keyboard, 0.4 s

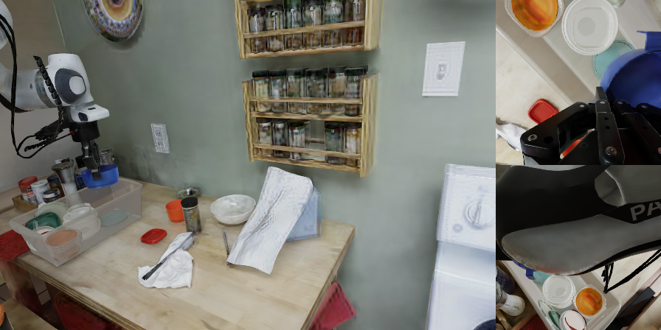R -487 330 895, 0 100 0, -28 0 96, 4. Camera 514, -3 35 93, 100 9 0

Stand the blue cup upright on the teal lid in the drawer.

> d2 f52 w1 x4
